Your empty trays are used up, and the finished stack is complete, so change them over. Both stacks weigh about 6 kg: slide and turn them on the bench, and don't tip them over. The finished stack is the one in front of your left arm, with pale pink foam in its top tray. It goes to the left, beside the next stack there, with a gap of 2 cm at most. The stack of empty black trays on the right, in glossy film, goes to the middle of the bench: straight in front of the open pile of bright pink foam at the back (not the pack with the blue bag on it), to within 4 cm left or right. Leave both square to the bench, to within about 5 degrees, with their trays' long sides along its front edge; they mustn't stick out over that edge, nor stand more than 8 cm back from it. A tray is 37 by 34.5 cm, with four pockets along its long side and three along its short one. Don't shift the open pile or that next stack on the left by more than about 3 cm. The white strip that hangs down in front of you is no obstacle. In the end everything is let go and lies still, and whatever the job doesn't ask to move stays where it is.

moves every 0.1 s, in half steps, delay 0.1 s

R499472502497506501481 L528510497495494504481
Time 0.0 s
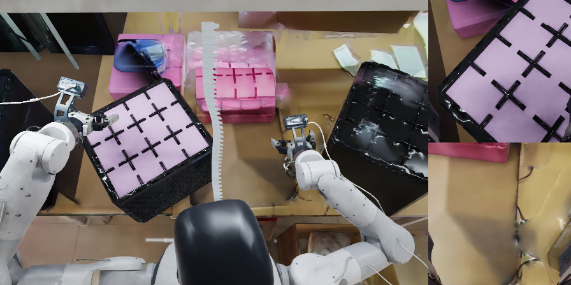C566 R565741362490563577599500513126e627737274 L417695363521558579596502473126e375689248

R499444504497510501481 L557518495489486509481
R496426507499510502487 L570522492487486513487
R498426506500512500500 L569522494487486513500
R504424508499514497500 L569524494486486514500
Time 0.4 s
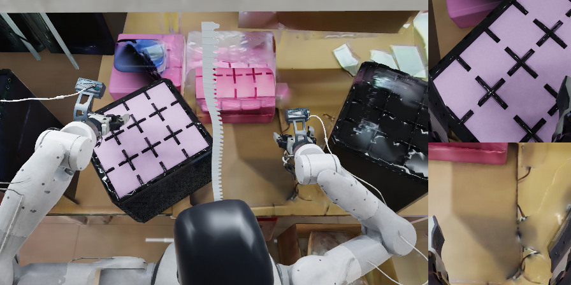C566 R564731362494565576600501506108e626729279 L427698362510564576598505483108e381678250

R503426507498514499500 L570522492486486514500
R511430509498514499500 L569522494487486513500
R516436508498514499500 L571520495487486513500
R519440508498514499500 L568520495488486511500
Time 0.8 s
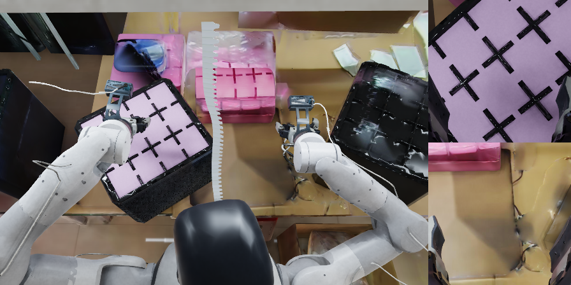C566 R565717363502567574600501496108e624709279 L442703360494573568599513494108e396661257

R528448509498516499500 L569520494488486511500
R535456512497516501500 L569520494487486513500
R538462511497516501500 L568518495488486511500
R549470513497516501500 L570518496488486511500e608462526
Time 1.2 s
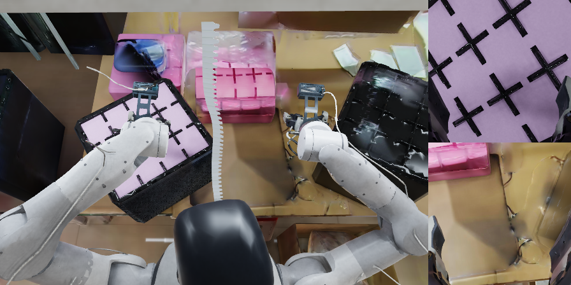C566 R571708365509569572599501486108e622698276 L456707359481578560598520504108e414652264

R559476513496518499500 L571520495486486510500e621466521
R560482514494518501500 L564516497488484514500
R563484513496518499500 L562518498489484512500
R568488514494518501500 L567520497488484511500
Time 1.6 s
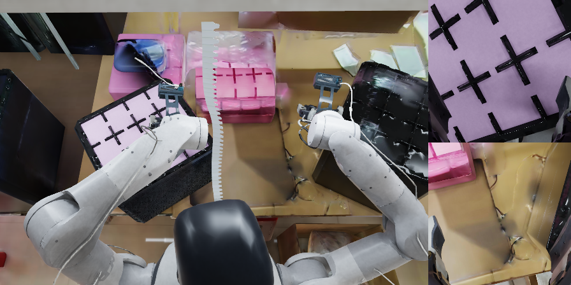C566 R583704368518571568597501474108e621692274 L469711357469581549595529512108e435647269

R563488513496516502500 L565518496487486508500e620504508
R542492509497510501500 L543510500494492506500e592502492
R532494507498508499500 L524502504497492508500
R532494507498508499500e492476487 L526504501496492507500
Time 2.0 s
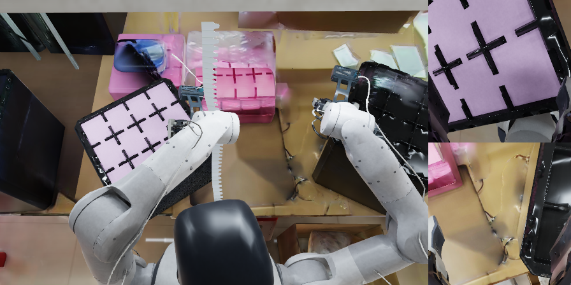C566 R591703370522573565594501467108e620690272 L479714356463583541593534516108e452648271

R532494507497508501500e491474484 L532508500494492506500
R530492506498508499500 L523506501497494505500e563514492
R523496506500506500500 L518504502498494503500e558512486
R517498504500506500500 L509498504499494504500
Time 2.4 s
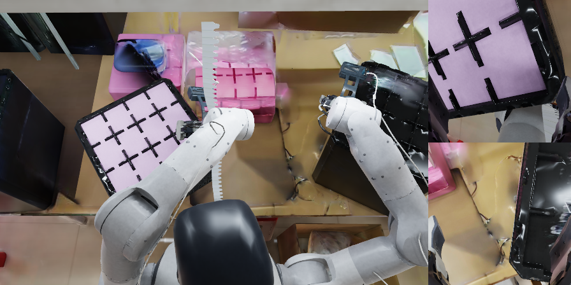C566 R597702371525574563593500462108e619686270 L485716355458583536591538519108e463651272

R511498502e494484491 L505498503e509506504
R509498501e492480487 L506502502
R510496499e494488491 L506502499e501502506
R512496501498502499500 L508502498499498502500
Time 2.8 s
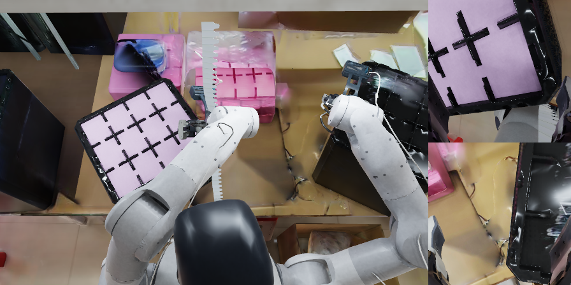C566 R598702371526574562592501461108e618684269 L486716356457583535590538521108e467652272

R506498502e496492499 L507502500e506504506
R508498503500502500500 L509502501
R512498503500504500500 L511504498497498501500
R509498501e493488493 L508502498e504506508
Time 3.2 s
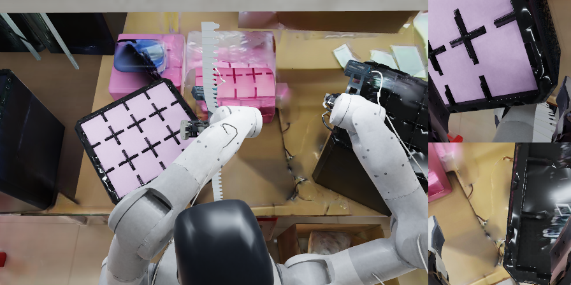C566 R600701372527574561591500459108e617683268 L488717355455583533589539521108e468653273

R504498501e492484490 L503502502
R504496501
R504498501
hold
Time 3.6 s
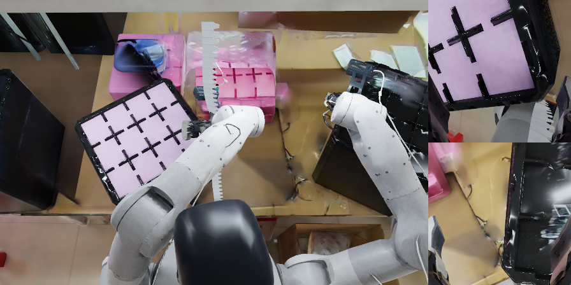C566 R601701372527574561591500459108e617682267 L488717355455583532589540522108e469654274

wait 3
R526502483501500506500 L500506500
R549504466502502508500 L499512502
R564504459502502511500 L497518501
R538502472502500508500 L498514499
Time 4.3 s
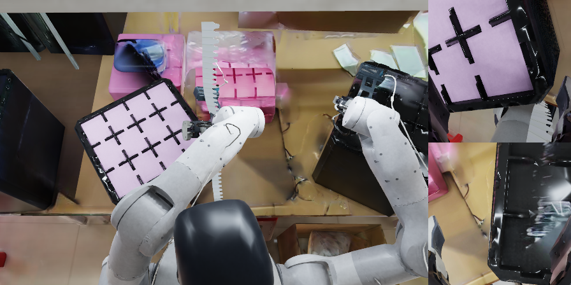C566 R609702367524575561591505459108e621685262 L488719356455583533589540522108e469654274

R539502473502502508500e513506458 L498514499e509502497
R549506466502500508500e515510450 L500516500e508502498
R568504456502504511500 L493516503
R542504470502502508500 L496512502
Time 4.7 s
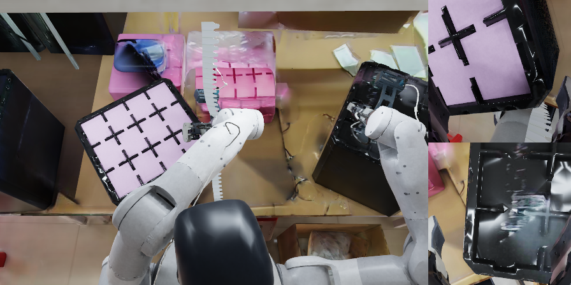C566 R618703360520576562590511458108e625689254 L488721356455583533589540522108e469654274

R539502473502502508500 L498514499
R549504466503500509500e514522461 L498516499
R563504460504502512500e515528457 L498520499
R545500472502504508500 L498514499e508504498
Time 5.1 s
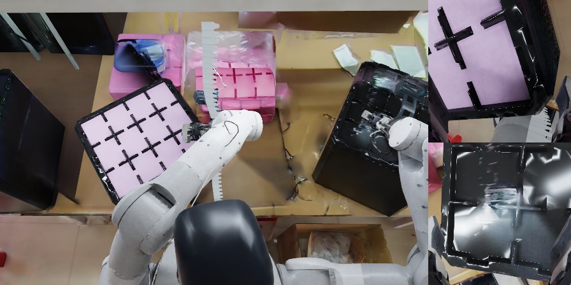C566 R626703355515576563589516458108e628694248 L487724356455583533589540522108e469654275

R542502473502502508500 L498514499500498500500e512504496
R551504464501500510500 L493512503
R561504459503502514500e508526467 L494516501
R541502475503502509500e501504469 L497512501
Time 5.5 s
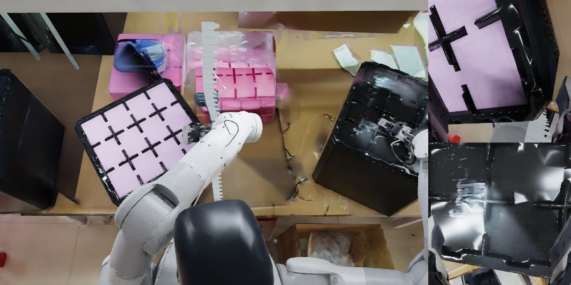C566 R636704348511577563588522458108e630699244 L487726356455583533589540523108e470655275

R546502471503504507500 L498512499
R553504464502502508500 L498512499
R563502460504502512500 L497516498
R541502475502502508500e497498479 L497512498
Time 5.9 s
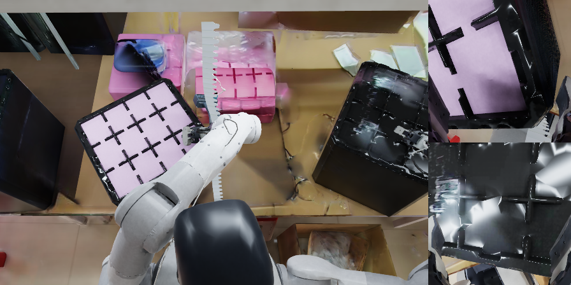C566 R647705341506576565586529457108e631702238 L487729356454583533589540523108e470655276

R539502473502502508500e493490474 L497510498
R557504461500502507500 L497508498
R563504460502504511500 L498508496
R542502473503502509500 L498506496e509500494
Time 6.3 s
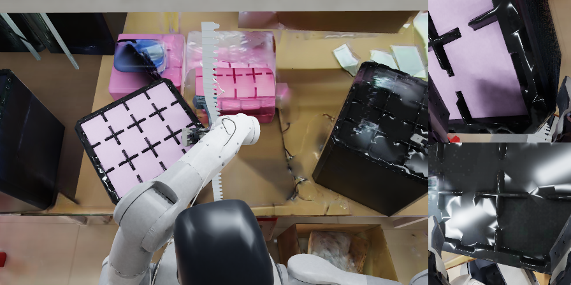C566 R657705334502576566583535457108e631703235 L486730356454583533589540523108e469655276

R532504478502502508500e493484486 L497506498e509500494
R532504478500502507500e491478484 L493502500
R537504477 L494502498
R528504483499502504500 L496502499
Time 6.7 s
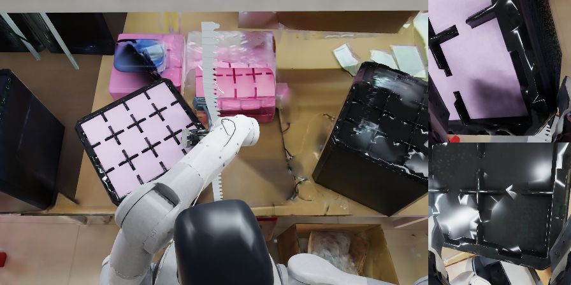C566 R662705331499575566582539457108e630701233 L486731356455583532589540522108e470655275

R519504486
R516502491e488474489 L498502499
R513502492501500503500e485468487 L497502498
R519506486 L497502498
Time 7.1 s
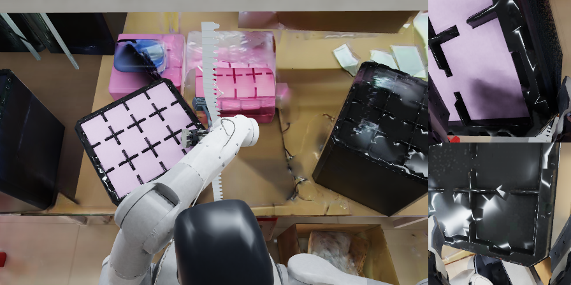C566 R665705329497574567581541458108e629699232 L486731355454583533589540522108e470655275

R516508491498502503500
R512504493 L500502500
R509500494e487472494
Re486472493
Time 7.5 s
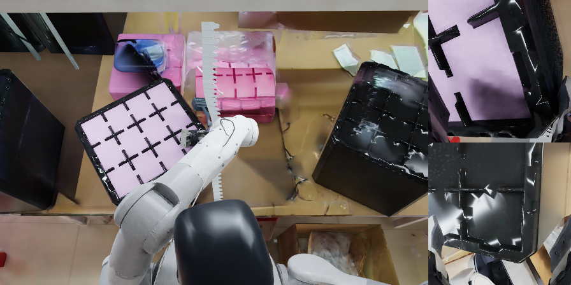C566 R668705327495574568580543459108e628696231 L486732355454583533589540523108e470655275

R509506494
R502506501
hold
hold
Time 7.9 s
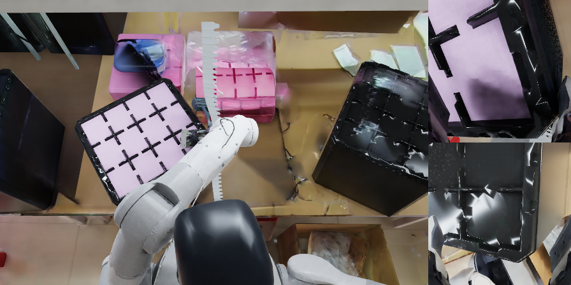C566 R669706327497575567580542457108e626694230 L486732355455583533589540523108e469655275

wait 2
R499518502 L496500495
R497538505 L494500494
R494552506 L494498491
R492550504e495502479 L491498489
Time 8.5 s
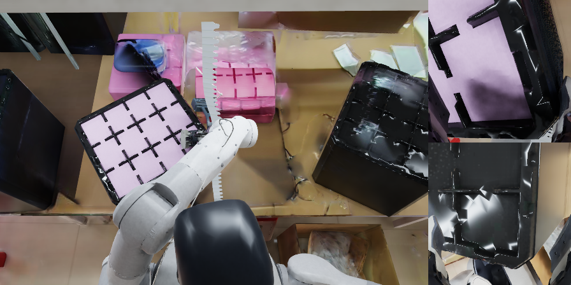C566 R669710327497574567580542457108e627696229 L485732355455583533589540522108e469654275

R492544504e492494480 L489498488
R497544498 L489498488
R491532503 L488498489499500502500
R487520506 L485498490e501494484
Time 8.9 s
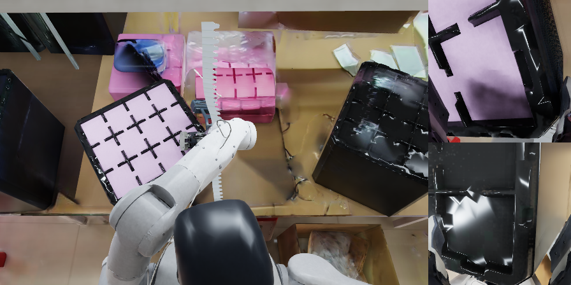C566 R667719328497574567580542457108e626696226 L485732353456583533589539521110e468653273

R486510503e491486492 L485498490e501494484
R488506499e489482491 L482496491
R493504496 L482498491
R489504498500502500500 L482498491501500503500
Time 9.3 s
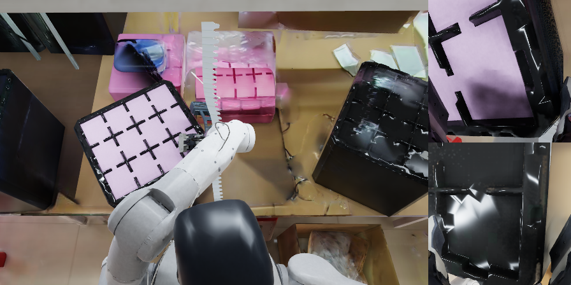C566 R665720329497574567580542457108e625695224 L484731352456584533590539520110e468652271

R487504498 L481498492
R484504499 L481498492
R481504499e491486496 L483498493
R478504500e489482495 L483498493501498503507
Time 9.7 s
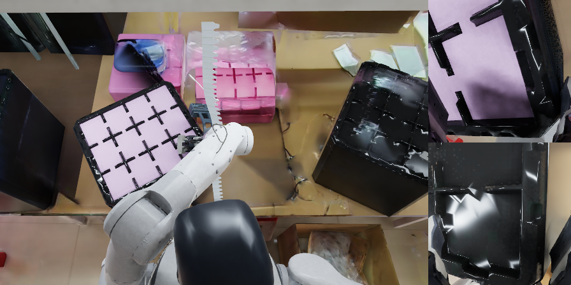C566 R665720328499574568579542455109e624694223 L483731350457583534590539519111e466651270

R476504500 L483498493
R474504502 L483498493
R473504501498498503500 L481498492501498503500
R472504503 L481498492
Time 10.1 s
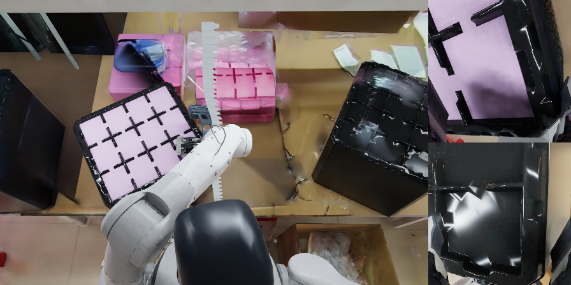C566 R664720328501574567579541454110e623692222 L483731349457583534590539519111e465650269

R472504503 L479498491501500503500
R472504503 L479498491
R470504502 L481498489
R470504502499496504500 L479498491502498504500e504496479
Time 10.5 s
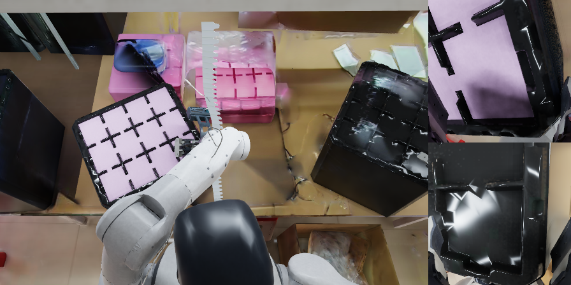C566 R663720327501574567578541453110e622692220 L481731347457583535590539517111e464649267

R468504500 L481498489e503494481
R467504502501498503500 L478496490499500504500
R466504501 L478498490
R466504501 L478498490
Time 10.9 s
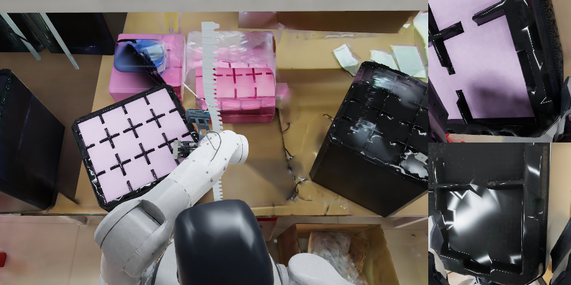C566 R661720327503574567578541452110e621691219 L481731345458583536591539516111e464648265

R466504501499496504500 L478498490502498504500
R464504503 L478498490e499494480
R463506502 L476498489501498503500e498494482
R463506502499496504500 L476498489
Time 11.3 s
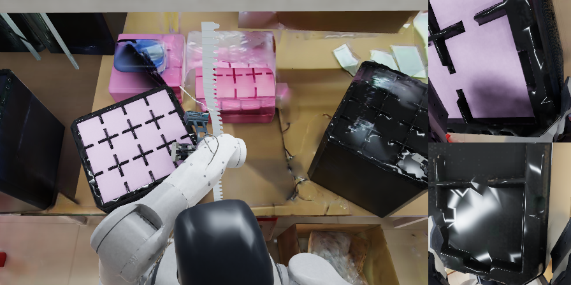C566 R658719326503574567577541451110e620691217 L479731343458583537591539515111e463648263

R463506502 L476498489501498503500
R463506502499496504500 L477498492
R463506502 L477498492502500504500e499496483
R460506502499496504500 L477498492e498496482
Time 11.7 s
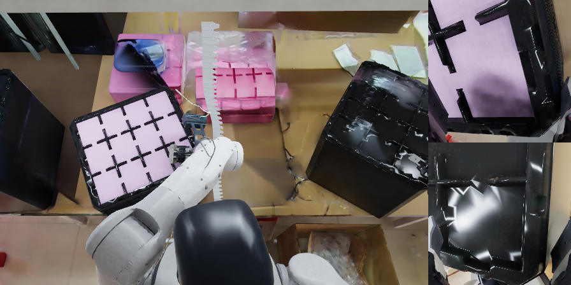C566 R655719326504574568576541450110e619691215 L478731341459583538591539514111e461647260

R462506503 L473498489
R462506503499496504500 L475500491
R462504503 L475500491499498504500e499498483
R460506502499496504500 L475500491e506498477
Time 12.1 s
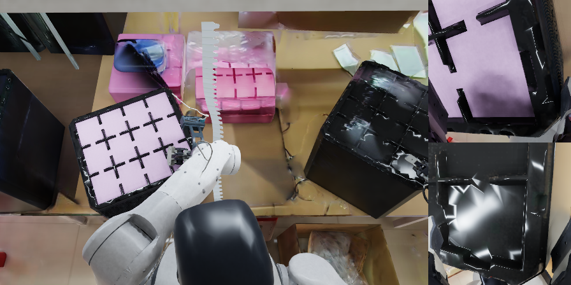C566 R653719325505574567576541449110e618691213 L477731340459583538591539513111e461646257

R462504503 L473500489501498503500
R462504503 L472500488
R462504503501496503500 L472498488499498504500
R460504502 L473498489
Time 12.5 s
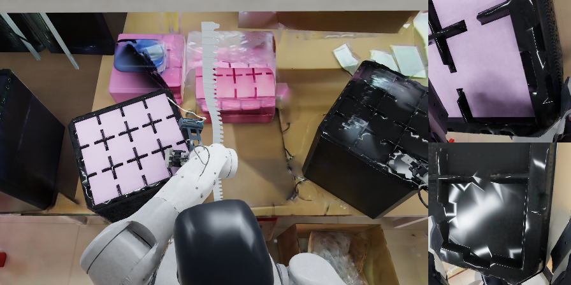C566 R650719325506574567575541448111e617691212 L475731338460583539591539512111e460645254

R460506502 L474498492501498506500
R463506504499496504500 L474500492
R468504505 L477500494e505500482
R466504504498496503500 L477500494501498503500e509500479
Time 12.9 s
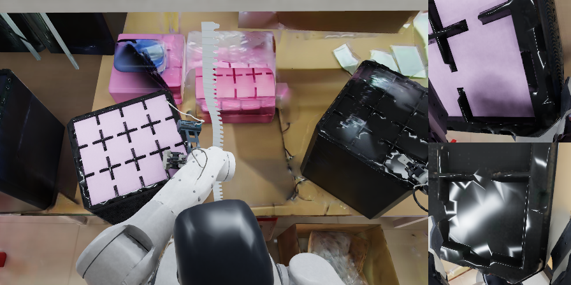C566 R648719324507573568574541447111e616691210 L474731337460583539591540511111e459645252

R462504503 L474500492
R466504504501494503500 L474498492
R471504504499494504500 L478498497
R477504506499494504500 L481500499
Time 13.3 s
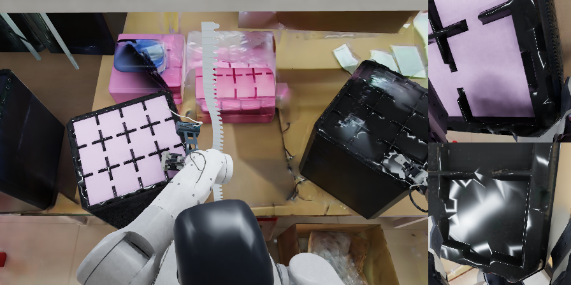C566 R646719324508573567574541447111e615690209 L473731335460583540591539510111e460645250

R477504506499494504500 L481500499
R477504506499494504500 L481500499
R477504506499494504500 L481500499
R477504506499494504500 L481500499
R477504506501494503500 L481500499
R477504506501494503500 L481500499
R477504506499494504507 L481500499
R478504504499494504500 L481500499
R478504504499494504500 L481500499
R478504504499494504500 L481500499
R478504504499494504500 L481500499
R473504504499492504500 L478500497
R467504502499490504500 L476500493502498504500
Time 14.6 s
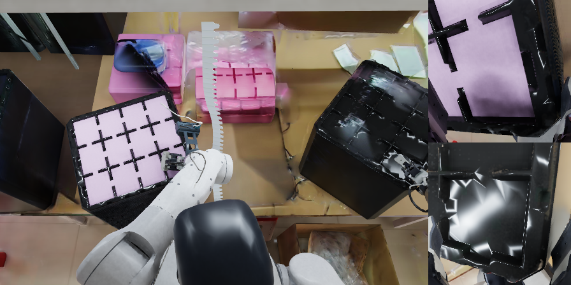C566 R645719324508573567574541447111e615690209 L473731335460583540592539510111e460645249

R464506503499492504500 L472498491
R464506503499494504500 L473498489e506500480
R500500500500500500500 L500500500500500500500
R500500500 L500500500
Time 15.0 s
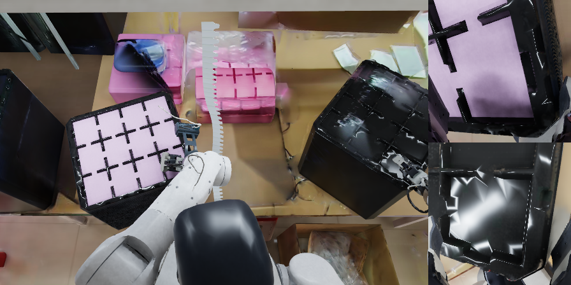C566 R644719324507573568574541448111e615690209 L472731334461582541592539509109e460645248

hold
hold
hold
R492502502 L494498498500502500500
R489502502 L493498496
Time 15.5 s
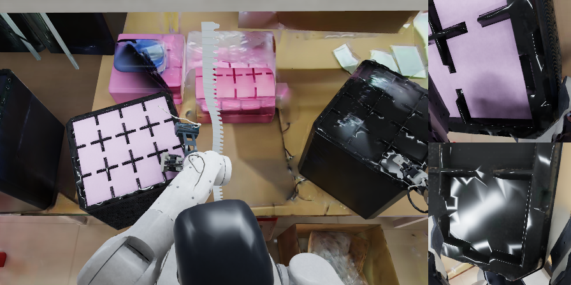C566 R644719324507573568574541447109e615690209 L472731335461583540592539509108e460645248

R484502502 L492498494
R482502502 L488498492
R477504502 L487498491
R473504504 L484500492501498503500
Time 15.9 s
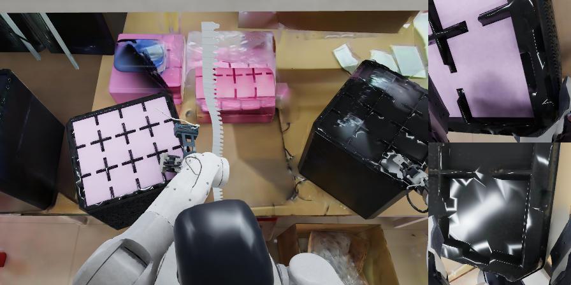C566 R644719324509573568574541446109e614690208 L472730334462583541592538508109e459645247

R471504504 L484500492
R469504503 L481500492502500504500
R469504503499496504500 L481500492
R469504503499496504500 L481500492e506502487
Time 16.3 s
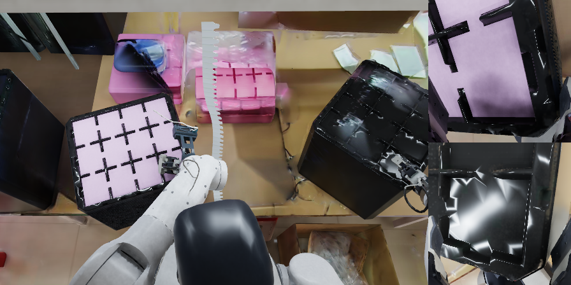C566 R643719324510573568574540446110e614690208 L471730333463583542592538507110e458644245

R469504503499494504500 L481500492e508502488
R466504504499494504500 L480500494
R466506504499494504500 L480500494
R464506503499494504500 L478500493499496504500
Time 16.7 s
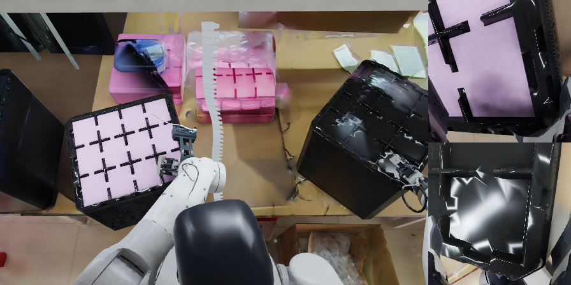C566 R642719324510573568573541445111e613690207 L470730332463582543592538506110e458645243

R464506503499494504500 L477500492
R464506503499494504500 L477500492
R464506503499494504500 L476500493499498504500
R462506503497494505500 L476500493
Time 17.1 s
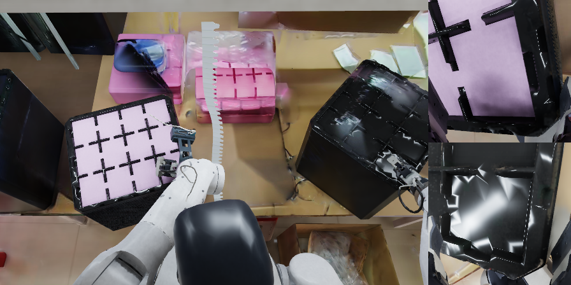C566 R640719324510572568573541445111e613690207 L469730331463582543592538506111e458644242

R462506503497494505500 L474500492501498506500
R462506503499494504500 L472500491501498506500
R463506502499494504500 L472500491501498506500
R460506502499494504500 L472500491500498507500
